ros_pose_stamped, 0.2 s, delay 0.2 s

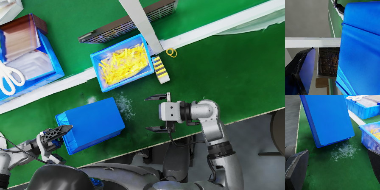R 191 -58 117, -7 97 -21, 100 6 -1, 79. L 142 152 178, 47 -87 -13, -10 10 -99, 67. Camera 177 -206 854, 9 22 -97, 3 -97 -22
right_pose: {position: {x: 0.1909, y: -0.0582, z: 0.1173}, orientation: {x: -0.535, y: -0.566, z: -0.426, w: 0.461}}
right_gripper: {position: 0.0791}
left_pose: {position: {x: 0.1417, y: 0.1516, z: 0.1779}, orientation: {x: -0.199, y: 0.726, z: -0.641, w: 0.146}}
left_gripper: {position: 0.0674}

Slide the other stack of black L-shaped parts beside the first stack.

right_pose: {position: {x: 0.1907, y: -0.0583, z: 0.1173}, orientation: {x: -0.535, y: -0.565, z: -0.426, w: 0.461}}
right_gripper: {position: 0.0794}
left_pose: {position: {x: 0.1467, y: 0.1492, z: 0.1612}, orientation: {x: -0.225, y: 0.828, z: -0.500, w: 0.118}}
left_gripper: {position: 0.0797}
